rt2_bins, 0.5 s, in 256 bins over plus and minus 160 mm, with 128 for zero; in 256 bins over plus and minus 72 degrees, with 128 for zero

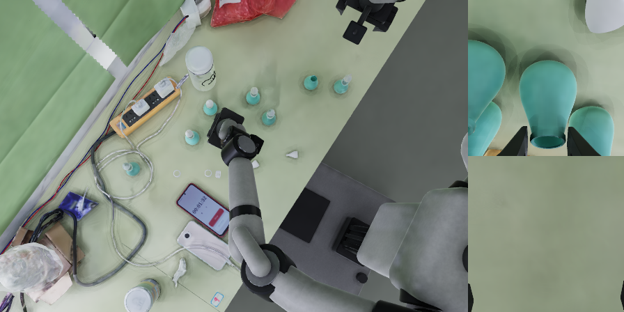R 293 -464 187, 0 0 -100, 100 -2 0, 89. L 501 -58 59, 38 2 -92, -6 100 -1, 24. Camera 362 101 1157, 6 -11 -99, -89 -46 0

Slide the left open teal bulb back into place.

0 128 128 128 128 128 128 2 128 129 128 128 128 128 146
